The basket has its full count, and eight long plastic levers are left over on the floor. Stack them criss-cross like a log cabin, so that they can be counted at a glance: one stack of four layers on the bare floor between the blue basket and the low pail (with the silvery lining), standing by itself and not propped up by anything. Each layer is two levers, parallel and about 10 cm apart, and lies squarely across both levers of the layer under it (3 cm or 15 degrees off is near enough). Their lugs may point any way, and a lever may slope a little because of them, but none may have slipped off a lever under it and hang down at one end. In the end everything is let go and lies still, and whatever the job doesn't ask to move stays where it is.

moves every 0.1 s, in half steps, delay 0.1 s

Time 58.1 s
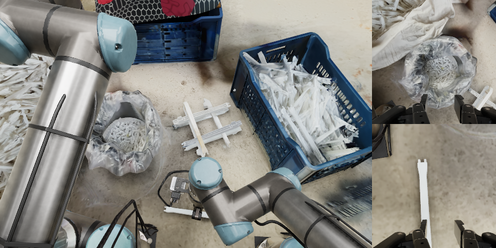C561 R510723298499600500518500598045 L442636356501600501560499580044

R502524472500492500500
R501516486
R500508494
R500504496
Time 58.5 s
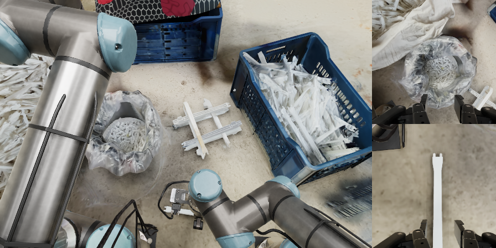C561 R510727293500600500514500599045 L442636356501600501560499580044

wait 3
R498510498
R496518496502502500500
R496532496
R498544496
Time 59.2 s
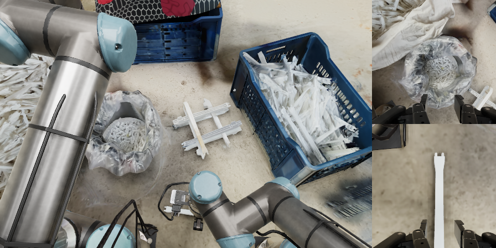C561 R510728293499600500513500599045 L442636356501600501560499580044

R500544496
R500540498
R500526498500502500460
R500514500500502500460
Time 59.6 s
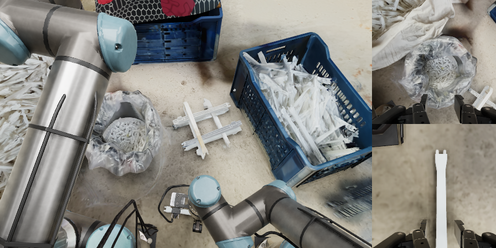C561 R510733292499600500514500599045 L442636356501600501560499580044

R500506500500502500460
hold
R500500500500500498467
R502500500498500498483
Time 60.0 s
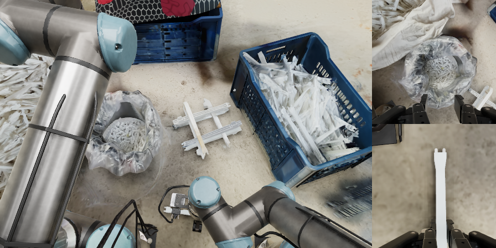C561 R510734292499600500515500599017 L442636356501600501560499580044

R502500500498500498485
R502500500498500500485
R502500500500500500485
R502486504
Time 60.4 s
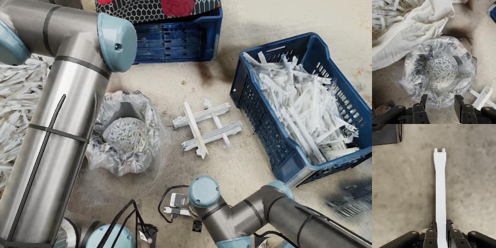C561 R510734292500600500515500599015 L442636356501600501560499580044

R501472508
R510446539
R515422571500502500490
R525414614500514500490
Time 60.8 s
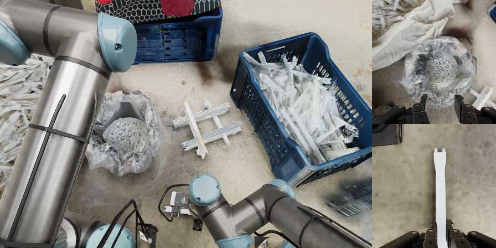C561 R510732293500600500515500599015 L442636356501600501560499580044

R535412649500528500490
R541420675500544498490
R546428693500558498490
R549428700500572498490
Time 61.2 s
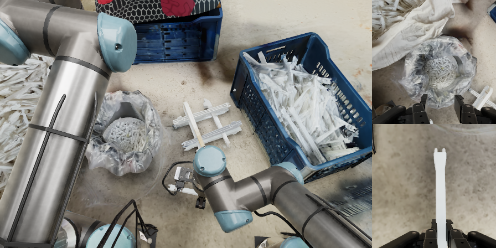C561 R514721309500600500524500597015 L442636356501600501560499580044

R551426702500582496490
R551436704498588496490
R549444706498592496490
R549466708498592498490
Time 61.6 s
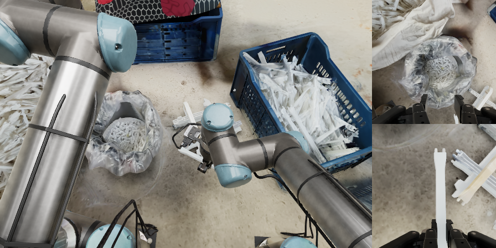C561 R519713333501600499554500584015 L442636356501600501560499580044

R547486711498590498490
R543506699498580498490
R540520685498572498490
R534532657498556498490
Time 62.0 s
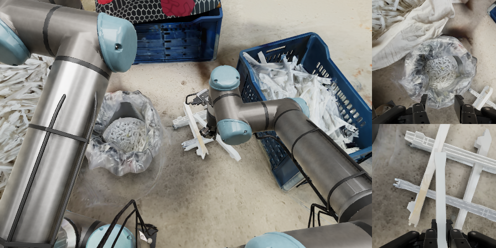C561 R525710358502600497581500559015 L442636356501600501560499580044

R530540632500546500490
R524544600500532500490
R517548575500524500490
R511546551500518500490
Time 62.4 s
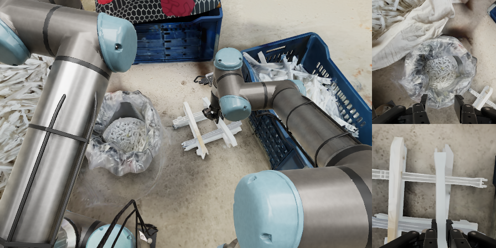C561 R528715374502600496591500542015 L442636356501600501560499580044

R508542535500512500490
R505532520500508500490
R503522512
R501514508
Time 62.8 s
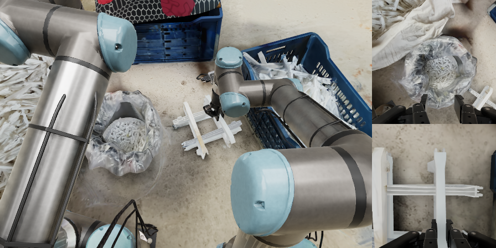C561 R529720379502600496593500536015 L442636356501600501560499580044

R500508504
R500504502
hold
hold
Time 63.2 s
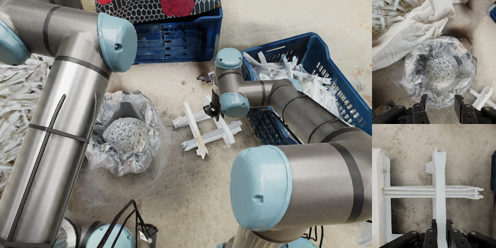C561 R529721380502600496593500536015 L442636356501600501560499580044

R500500502502500500529
R500498500500500500529
R500484500500500500529
R500470500500500500529
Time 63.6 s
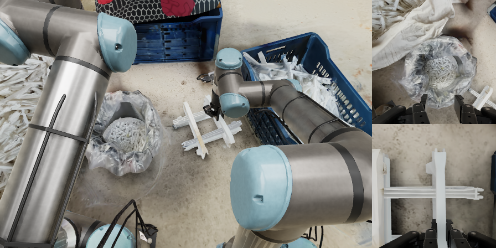C561 R529721380502600496593500536018 L442636356501600501560499580044

R498430494500500500524
R495394492502500500507
R489362479
R486338469
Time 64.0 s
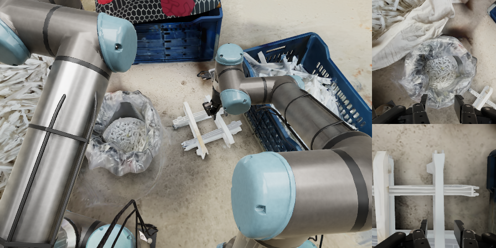C561 R529715379502600496593500535044 L442636356501600501560499580044

R483336459
R483340453
R487360457
R490378463
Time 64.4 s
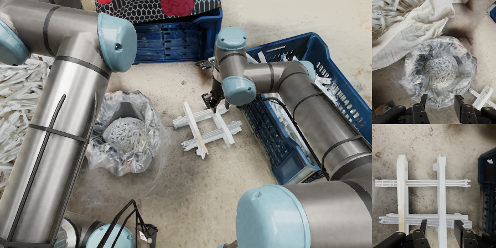C561 R527696375502600496594500535044 L442636356501600501560499580044

R492406471
R493426480
R495452486
R497470492
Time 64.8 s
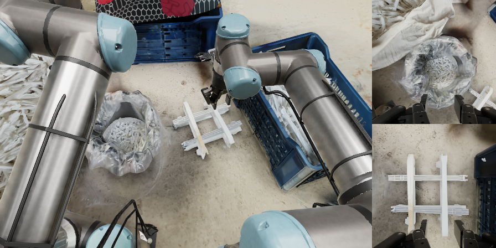C561 R527684372502600496594500535044 L442636356501600501560499580044

R498482496
R498488498
R498492498
R498494498
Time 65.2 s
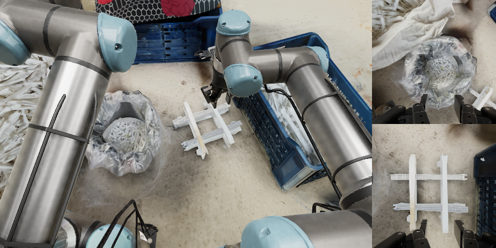C561 R526681371502600496593500535044 L442636356501600501560499580044

hold
hold
hold
hold
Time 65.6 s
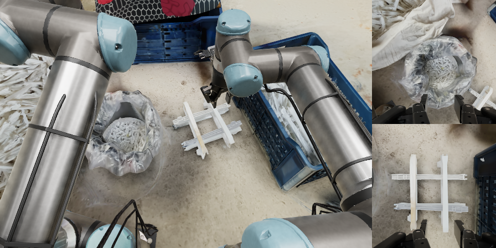C561 R526681371502600497593500536044 L442636356501600501560499580044

hold
hold
hold
hold
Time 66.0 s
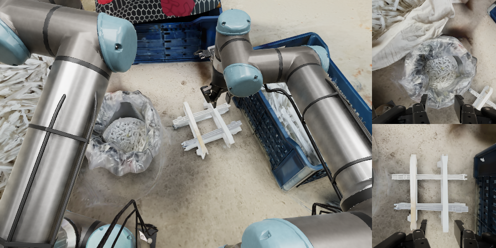C561 R526681371502600497593500536044 L442636356501600501560499580044

hold
hold
hold
hold
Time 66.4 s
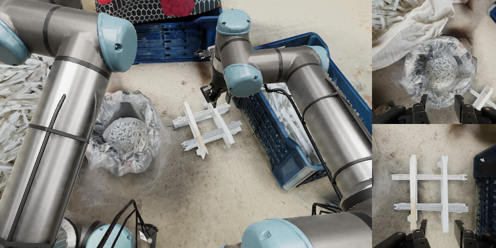C561 R526681371502600497593500536044 L442636356501600501560499580044

hold
hold
hold
hold
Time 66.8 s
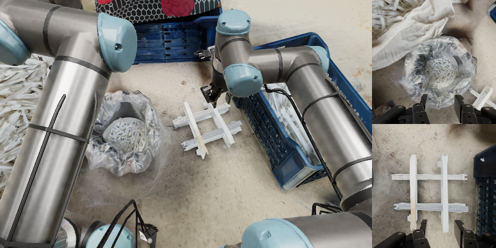C561 R526681371502600497593500536044 L442636356501600501560499580044

done
